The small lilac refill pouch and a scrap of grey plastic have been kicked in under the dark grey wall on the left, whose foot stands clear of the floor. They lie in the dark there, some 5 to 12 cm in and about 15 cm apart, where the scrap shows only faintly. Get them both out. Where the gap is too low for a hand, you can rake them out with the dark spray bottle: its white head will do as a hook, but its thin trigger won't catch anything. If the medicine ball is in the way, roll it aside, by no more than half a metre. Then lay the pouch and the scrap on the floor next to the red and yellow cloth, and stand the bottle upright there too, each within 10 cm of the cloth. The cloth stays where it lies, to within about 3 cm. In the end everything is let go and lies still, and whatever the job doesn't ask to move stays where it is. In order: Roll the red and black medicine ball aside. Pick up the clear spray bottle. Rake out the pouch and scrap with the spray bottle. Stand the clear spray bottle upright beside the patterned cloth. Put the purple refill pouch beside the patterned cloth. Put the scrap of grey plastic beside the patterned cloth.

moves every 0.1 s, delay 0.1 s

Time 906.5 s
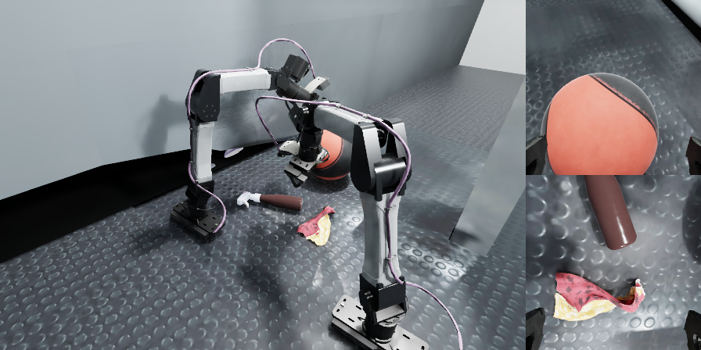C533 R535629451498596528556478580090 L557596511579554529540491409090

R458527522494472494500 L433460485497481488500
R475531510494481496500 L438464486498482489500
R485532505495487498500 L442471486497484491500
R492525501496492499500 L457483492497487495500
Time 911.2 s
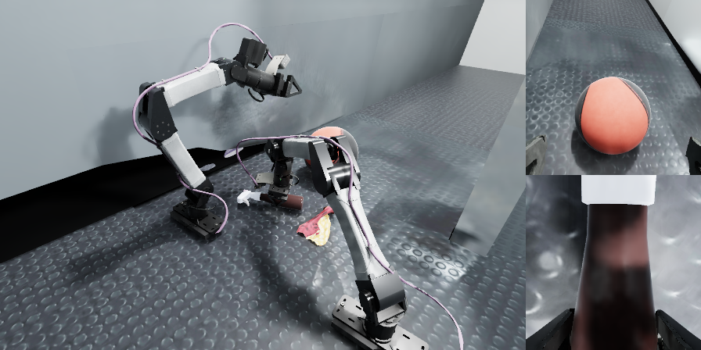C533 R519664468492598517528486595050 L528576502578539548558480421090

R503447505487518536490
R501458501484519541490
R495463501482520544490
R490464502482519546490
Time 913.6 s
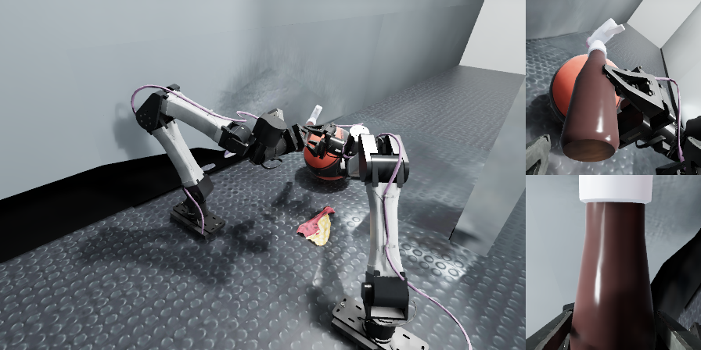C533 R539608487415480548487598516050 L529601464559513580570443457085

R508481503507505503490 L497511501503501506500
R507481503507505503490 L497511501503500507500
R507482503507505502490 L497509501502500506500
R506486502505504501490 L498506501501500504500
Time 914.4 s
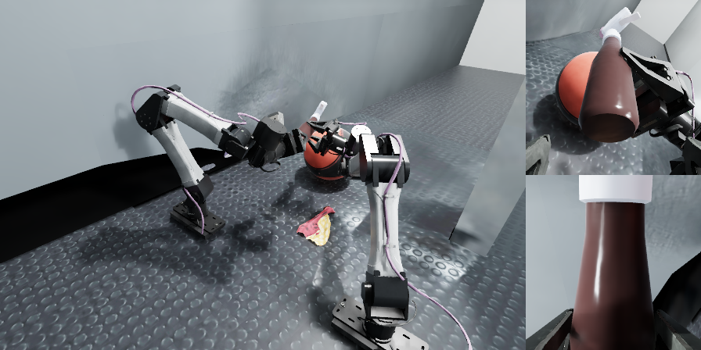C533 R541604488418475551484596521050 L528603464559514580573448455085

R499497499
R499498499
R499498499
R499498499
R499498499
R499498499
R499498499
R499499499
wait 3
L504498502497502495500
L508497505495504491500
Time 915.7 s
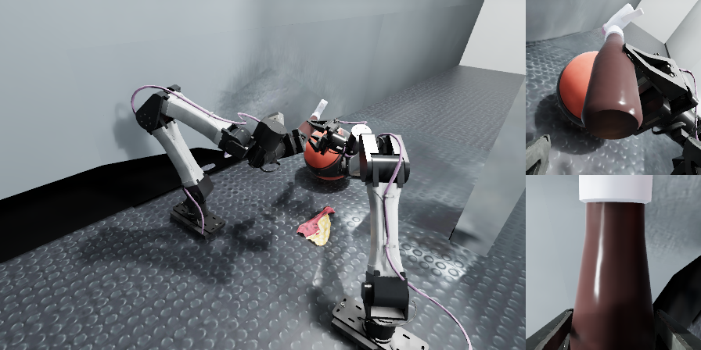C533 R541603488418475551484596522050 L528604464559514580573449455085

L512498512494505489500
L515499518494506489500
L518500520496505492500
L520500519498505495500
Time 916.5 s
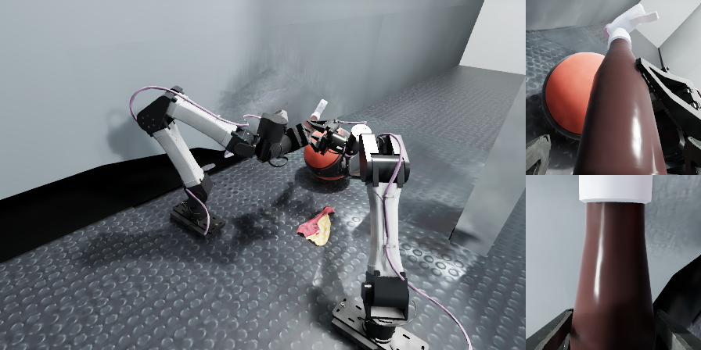C533 R541603488418475551484596522050 L534606475561514578567439458076

L507498503501502499460
L504499503501501500460
L503499503501500500460
L502499503501500500460
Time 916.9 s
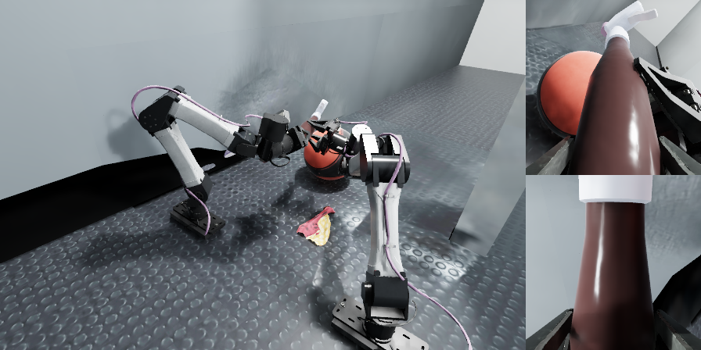C533 R542604488418475552485596523050 L536606476562513577566438457051

R500498499500500500534 L502499503
R500498499500500500534 L502499503
R499499499500500500529 L502499502
R499503500 L502497499
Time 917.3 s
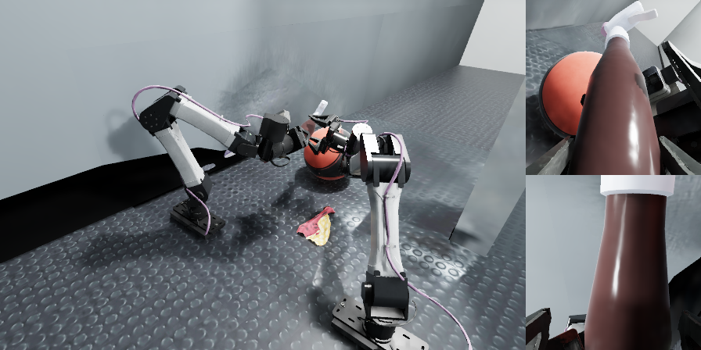C533 R542601487418474551485596524082 L536607477561514578568440457051

R499508502 L496494502
R500509502 L489492505
R499509502 L474492512500500500490
R500509502 L461491517500499502490
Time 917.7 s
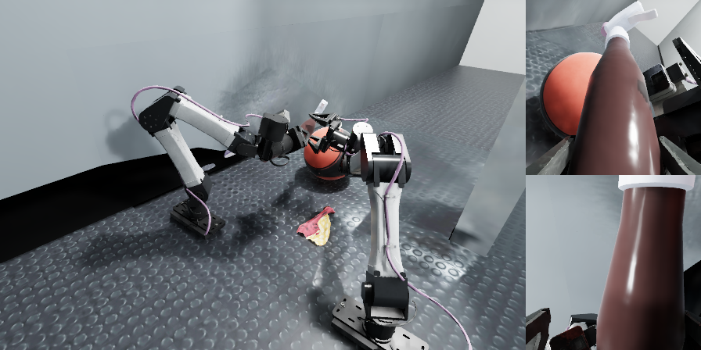C533 R542601487418474551485596525082 L534606478562513577567439457051

R499508502 L455505517501498511490
R499508502 L456521513501496521490
R500508502 L460542507502495533490
R500508502 L460556505502494541490
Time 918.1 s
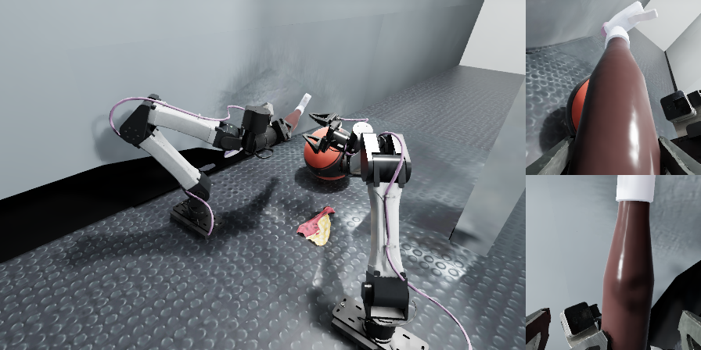C533 R542601487418474551485596525082 L521604484558516580572444459051

R500508502 L456561506503491544490
R500508502 L451559507504489545490
R500508502 L449555508505488544490
R500506501 L447553508505488544490
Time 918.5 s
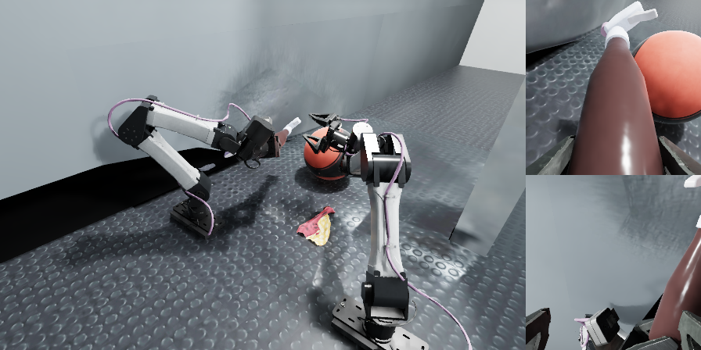C533 R542601487418474551485596524082 L511621485543535583590478463051

R500504501 L445551508506487543490
L444548508507487542490
L444544509508487541490
L444540509509488540490
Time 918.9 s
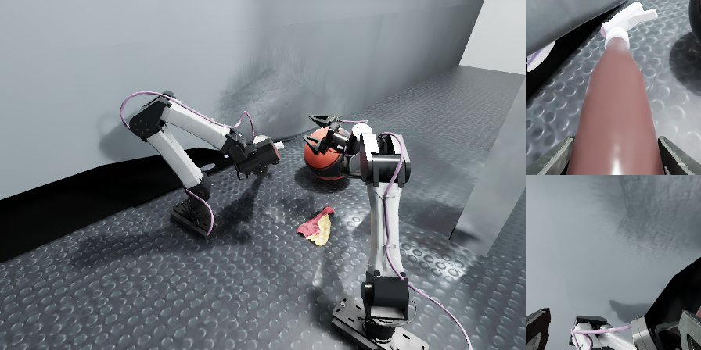C533 R542603488418475551485596523082 L499639486517548586594519470051

L447531510509489533490
L448524511510489526490
L455513512509491516490
L462507511509492509490
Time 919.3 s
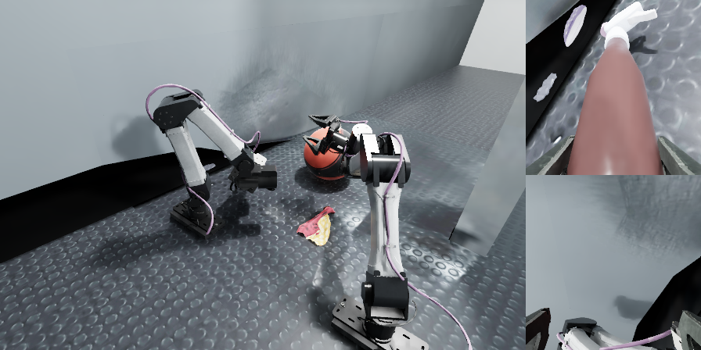C533 R542603488418475552485596523082 L485653488493549587584550479051

L473500509509494504490
L481496508509496503490
L487492506508498503490
L489490505508499504490
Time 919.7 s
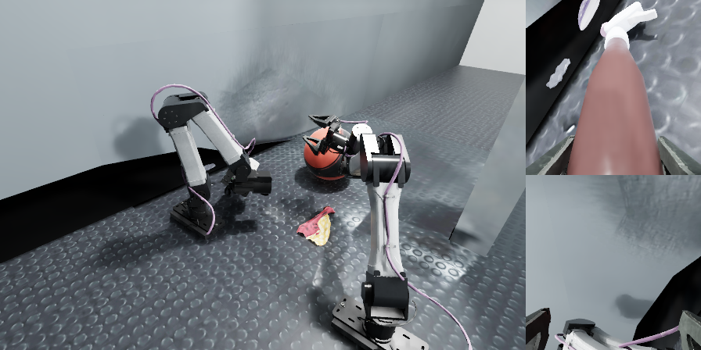C533 R542603488418475552485596523082 L478657489486548587584552485051

L491489505507500504490
L491489504507500504490
L490489504507500505490
L490489504507500506490
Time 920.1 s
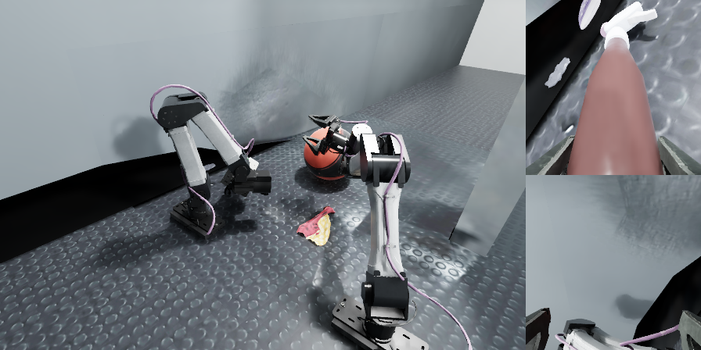C533 R542603488418475552485596523082 L478657490486547587585551486051

L490490503506500506490
L492492502505500504490
L495495502503500503490
L497497501
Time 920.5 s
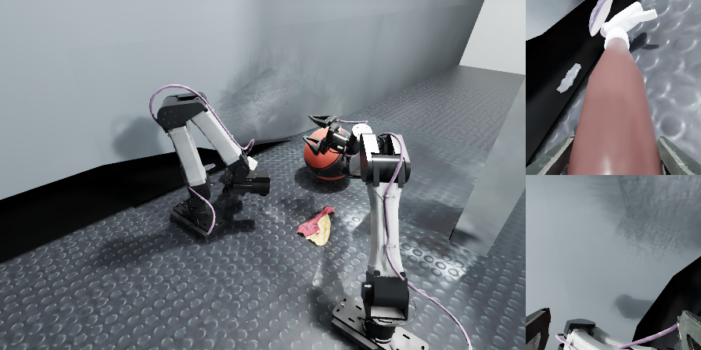C533 R542603488418475552485596523082 L476655490484542589582556489051

hold
hold
hold
hold
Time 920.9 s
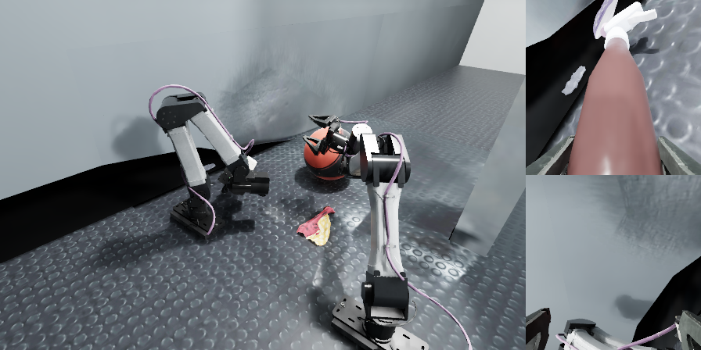C533 R542603488418475552485596523082 L475654491484541590582556489051

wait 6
L502502504501498498490
L503502509502496497490
L499504520503490496490
L496505529505486496490
L490506538507481497490
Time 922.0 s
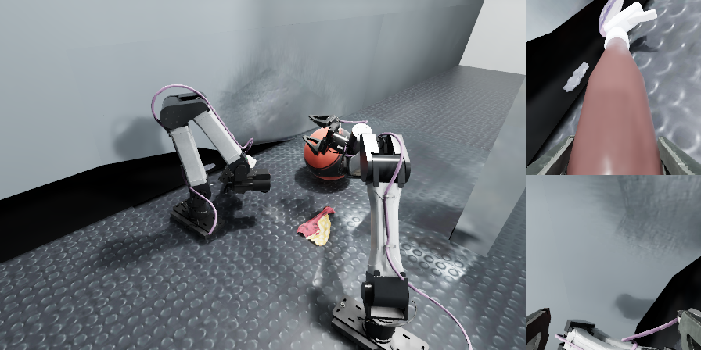C533 R542603488418475552485596523082 L473656495475541588584554499051

L489506542508479497490
L488506545508477497490
L490504548509476496490
L498503548507479497490
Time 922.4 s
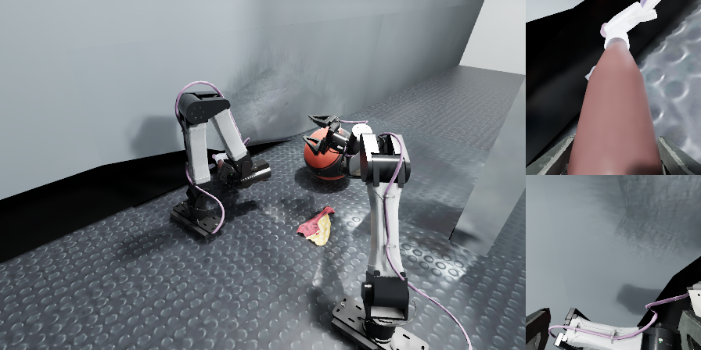C533 R542603488418475552485596523082 L465659506453538580580556521051

L503502545505482498490
L512501541502487498490
L515501538500490498490
L516504533497493497490
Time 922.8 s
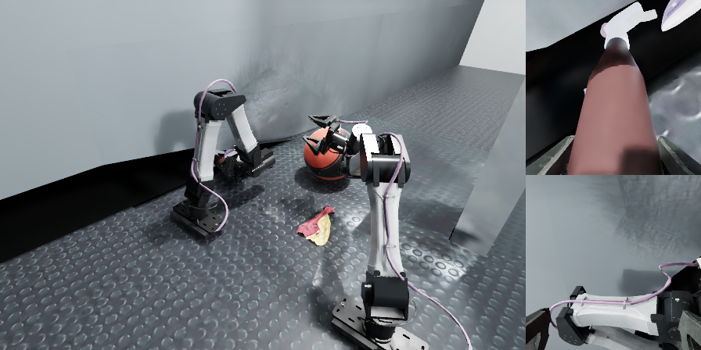C533 R542603488418475552485596523082 L466660520438536570575553538051

L516509530493495496490
L519511522492497495490
L523512516492498495490
L531510503494502496490
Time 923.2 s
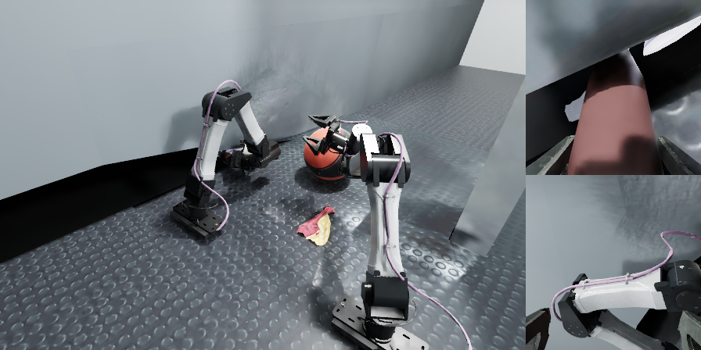C533 R542603488418475552485596523082 L471661531435540565574553542051

L537509494496504497490
L546508482497509497490
L552507476498512497490
L553507470498514497490
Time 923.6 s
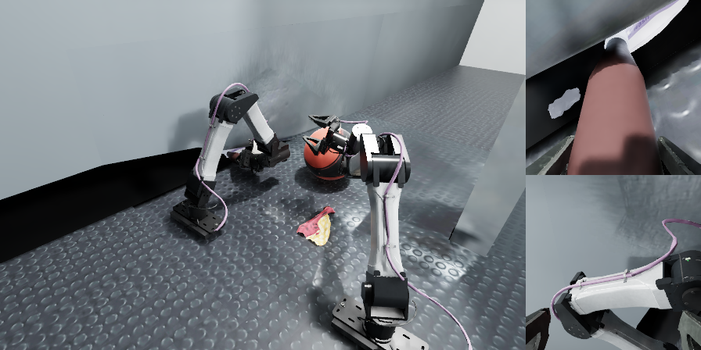C533 R542603488418475552485596523082 L484661529441542569578553535051

L553508468498515497490
L550508465498515497490
L549509464497515498490
L548509461497515498490
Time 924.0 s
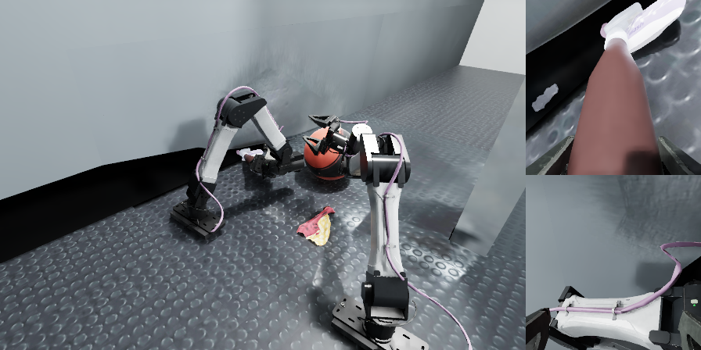C533 R542603488418475552485596523082 L497660520452541577582553522051

L547509459497515498490
L543509457497515498490
L540508456497514498490
L526505463498510498490
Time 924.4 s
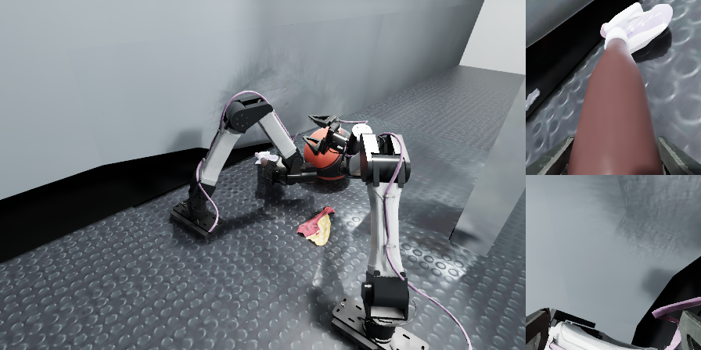C533 R542603488418475552485596523082 L512660507469540586585552507051

L513502470500507498490
L486500482503499499490
L465497489505493499490
L451498492505489501490
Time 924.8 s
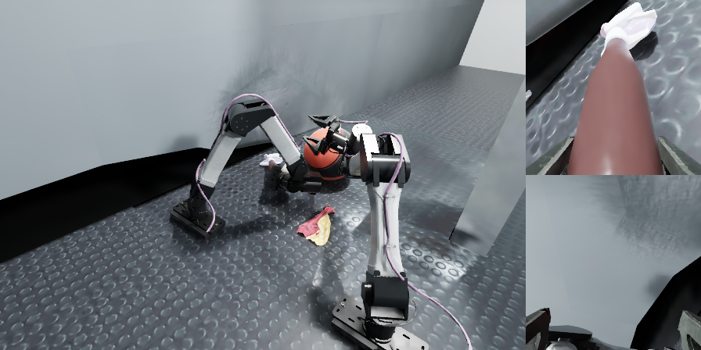C533 R542603488418475552485596523082 L513660500473538588586551505051

L448497493506488501490
L461495496505490500490
L471495498504493500490
L484495499503496500490
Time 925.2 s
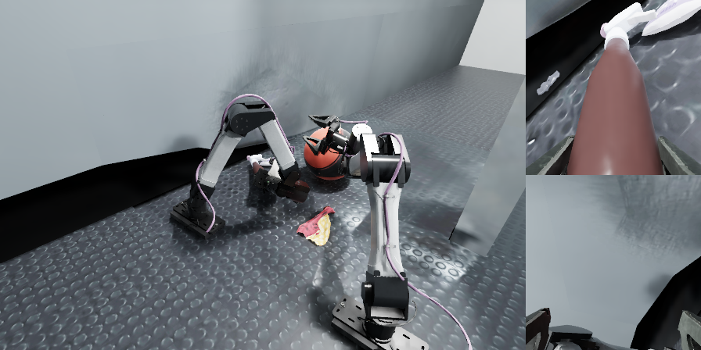C533 R542603488418475552485596523082 L500661499464535587584552514051

L491495499
L496495500
L496495500
L496495500
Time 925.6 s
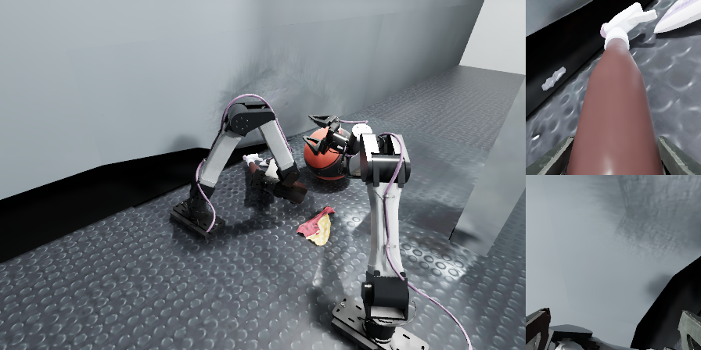C533 R542603488418475552485596523082 L498661498462534586584551517051

L496495500
L497496500
L498497500
L499498500
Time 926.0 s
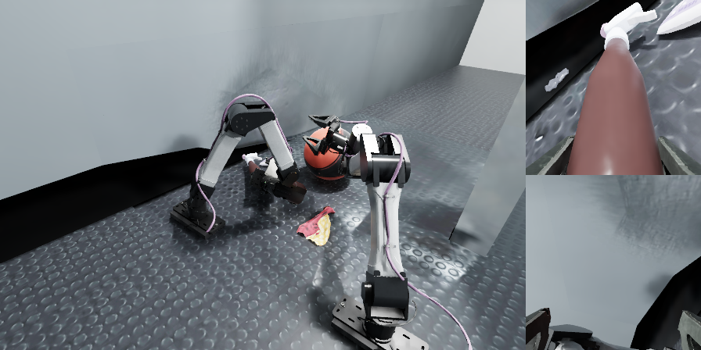C533 R542603488418475552485596523082 L497660499461533586584552518051

hold
hold
hold
hold
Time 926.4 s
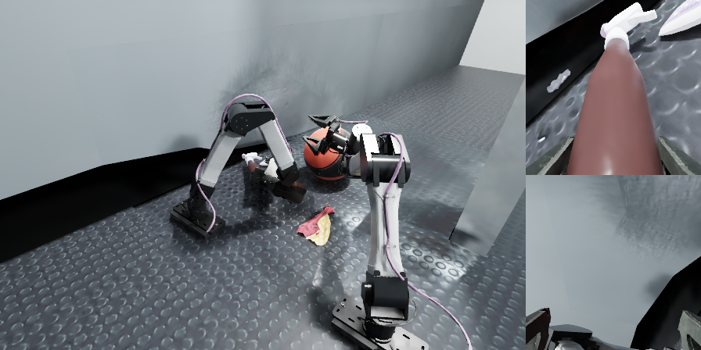C533 R542603488418475552485596523082 L497659499461532586583552518051

hold
L494500500499498499490
L487500500499495499490
L472500501499490498490
L460502501498486498490
L449503501497482498490
L445504501496480497490
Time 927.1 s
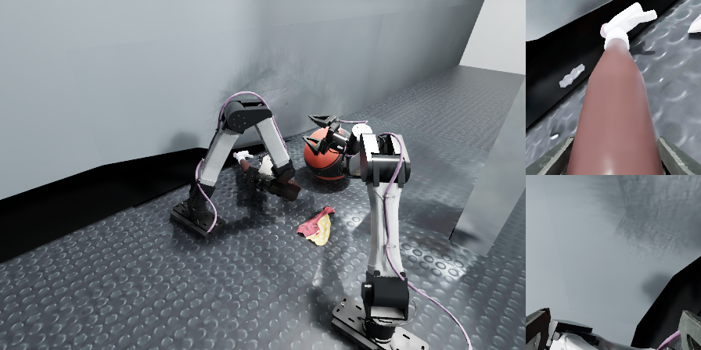C533 R542603488418475552485596523082 L486658500452532582581551528051

L445504501496479497490
L446504501495480497490
L448505501496480497490
L450506502496481497490
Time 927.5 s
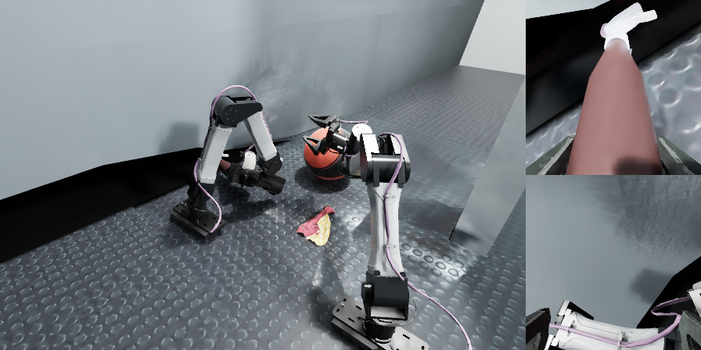C533 R542603488418475552485596523082 L469657502437533570575551543051

L459507504496483497490
L467507505497485498490
L480507505497489498490
L488507503497493498490
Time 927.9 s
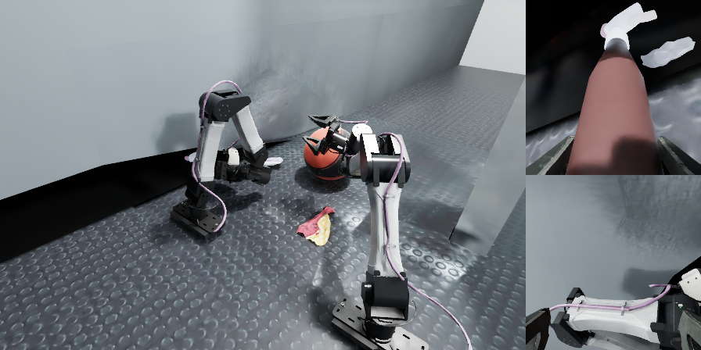C533 R542603488418475552485596523082 L454657503425535556565550557051

L496506501498497498490
L500506500
L502506500
L502506499
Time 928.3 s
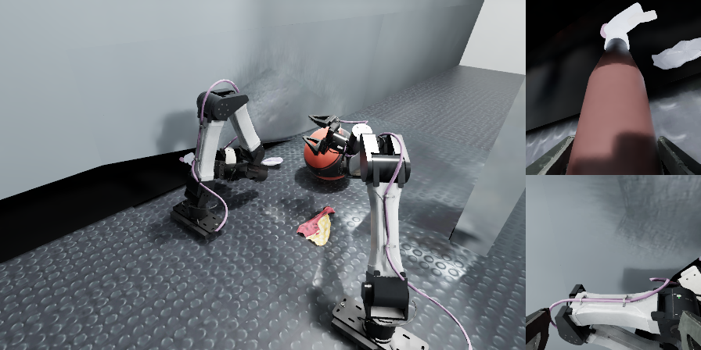C533 R542603488418475552485596523082 L452657504422535552563550560051

L502505499
L502505499
L501505499
L501505499
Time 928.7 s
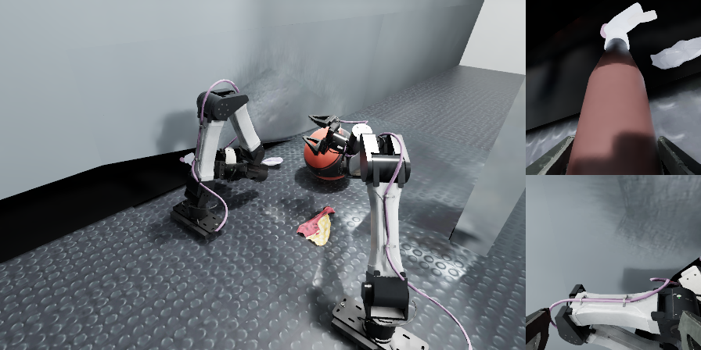C533 R542603488418475552485596523082 L452658504423536552563550559051

L500504499
L500502499
hold
hold
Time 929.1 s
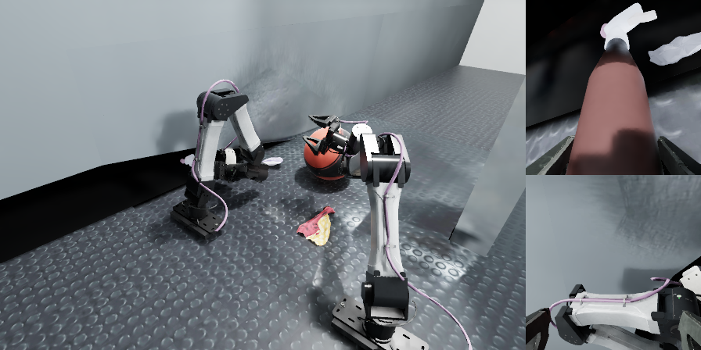C533 R542603488418475552485596523082 L452658504423537552564549559051

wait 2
L502502497498501501490
L505504495497503501490
L505510494494503498490
L505516494492502496490
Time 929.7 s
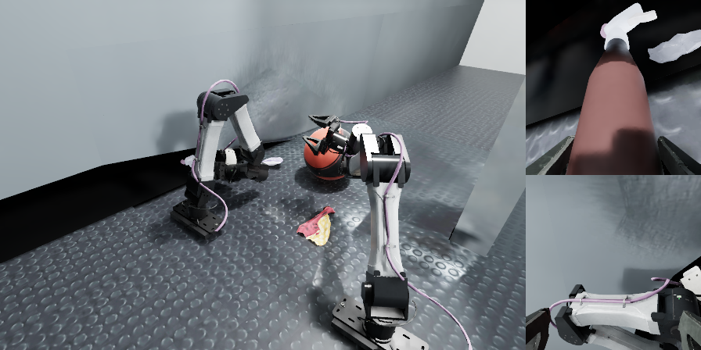C533 R542603488418475552485596523082 L453659503424539552565550557051

L507515492492500495490
L511510491494500495490
L520505487496503496490
L528503484497505496490
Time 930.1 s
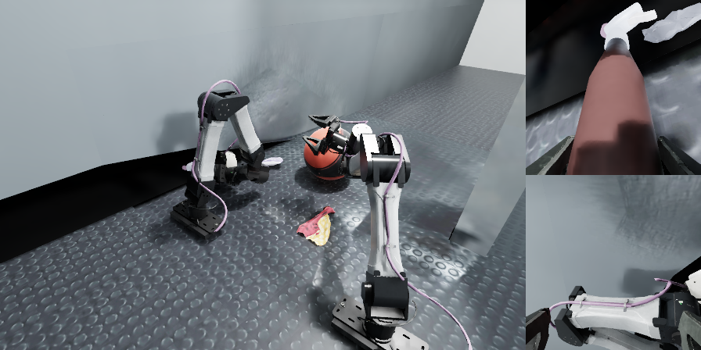C533 R542603488418475552485596523082 L455662501426544551567552553051

L538503481498509497490
L541503479499511498490
L541502475499513499490
L540501473499513499490
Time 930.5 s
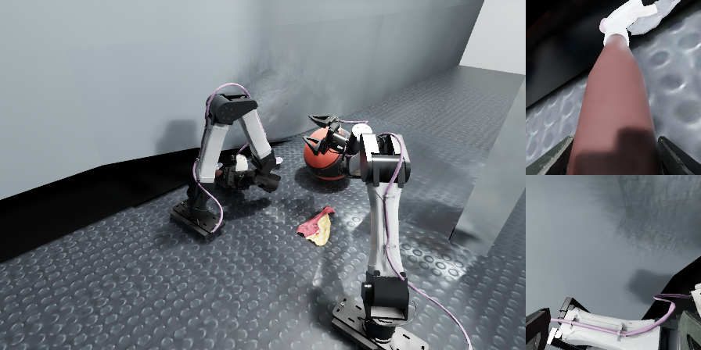C533 R542603488418475552485596523082 L467663496434546560574552542051

L538500471499513499490
L536499470499513500490
L534499468499513501490
L533499467499513501490
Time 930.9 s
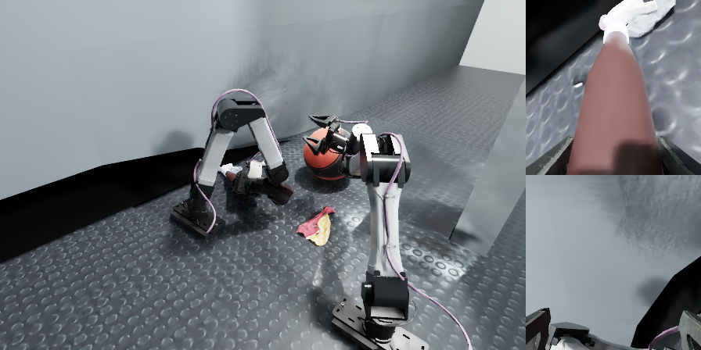C533 R542603488418475552485596523082 L483663486450547573583550525051

L527498469500512502490
L522496472501511502490
L511489483505507504490
L504482493509504506490
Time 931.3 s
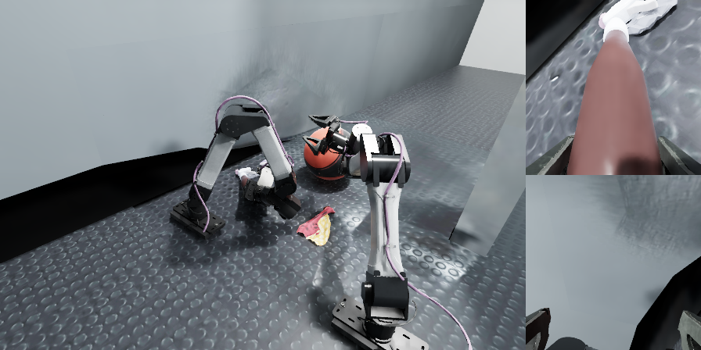C533 R542603488418475552485596523082 L492663478461547579586549513051

L501466504511509507490
L502451511512517508490
L504434515511527506490
L506423516508535505490
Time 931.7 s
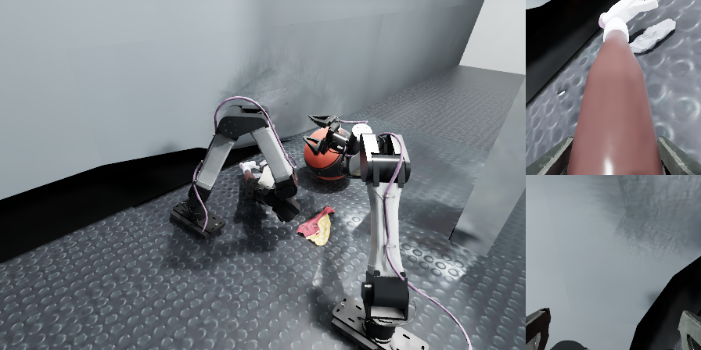C533 R542603488418475552485596523082 L493656478468541585586550509051

R504499500497500498500 L506426515507535504490
R509499500494500497500 L508434513506533504490
R520496499489500493495 L511447511506529505490
R529490496485499490495 L512455509506526505490
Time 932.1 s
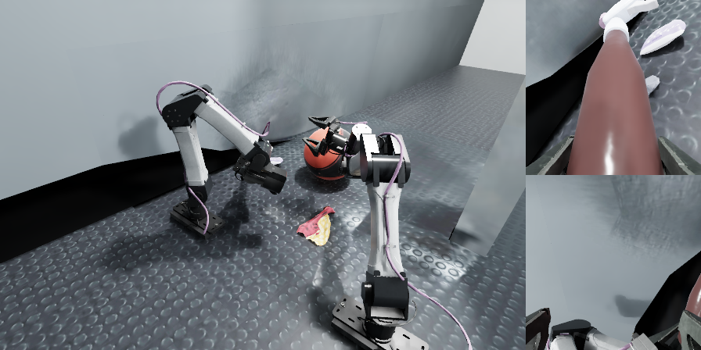C533 R542605489418478553486597518082 L492635482498540592587546482051

R545481492485499489500 L513459508507523503490
R552475488486499489500 L515460507506522501490
R555477485487498490500 L522461504506525499490
R554483482486497492500 L529462500505529496490
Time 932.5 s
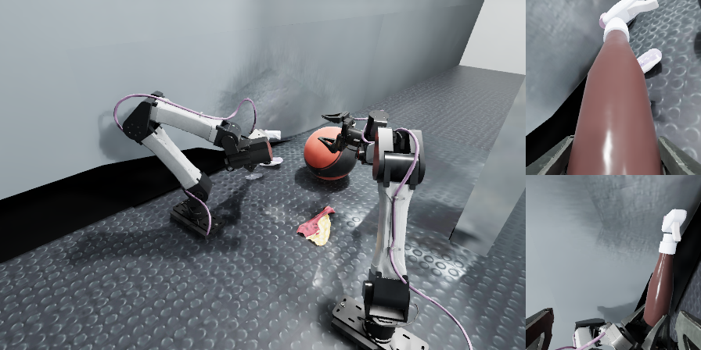C533 R557603489418495557496600504078 L493624485519538590580547463051

R543489482487495494500 L539464494504536494490
R532491482489495496500 L547463489504542492490
R510495488492495498500 L551459485504546489490
R493501495493495499500 L553455482505548487490
